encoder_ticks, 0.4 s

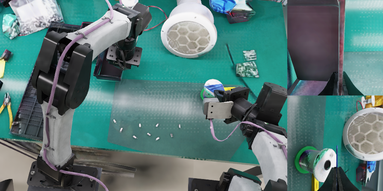R joints -13 63 20 -2 -38 -107, 284 -199 118, 68 48 -55, 59 9 80, 0. L joints -23 121 94 -66 -7 -20, 367 109 80, 1 13 -99, -5 -99 -13, 4. Camera -69 -7 840, 41 4 -91, 10 -99 0
1896,2766,2279,2025,1611,835,0,1790,3422,3115,1301,1967,1823,4

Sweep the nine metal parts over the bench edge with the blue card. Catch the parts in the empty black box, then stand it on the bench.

1896,2766,2280,2028,1607,834,0,1789,3428,3115,1301,1970,1823,0
